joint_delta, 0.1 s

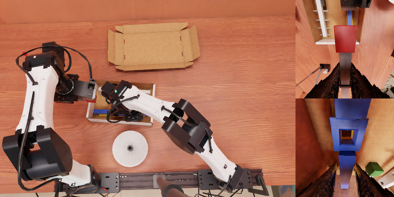R joints 53 136 106 -69 6 -34, 273 75 17, 3 -16 -99, 100 -3 3, 37. L joints 10 99 84 -76 1 105, 307 300 153, -2 -1 -100, -99 11 2, 20. Camera 38 30 885, 33 0 -95, -3 -100 -1

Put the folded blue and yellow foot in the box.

R500424473502498500499 L500500500500500500487
